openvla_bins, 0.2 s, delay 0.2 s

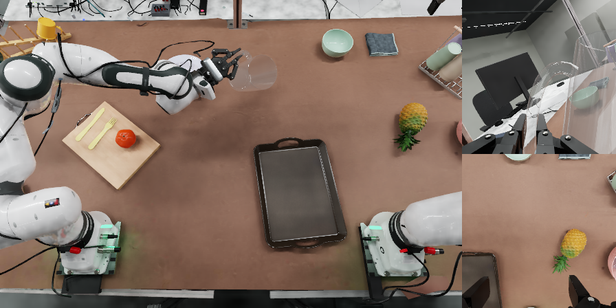R 569 -374 721, 0 45 89, 100 -7 3, 89. L 30 -379 1027, 78 -61 16, 58 79 20, 15. Camera 1026, -2 -36 -93

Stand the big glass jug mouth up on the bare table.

128 128 128 128 128 128 254 134 136 142 112 144 125 0
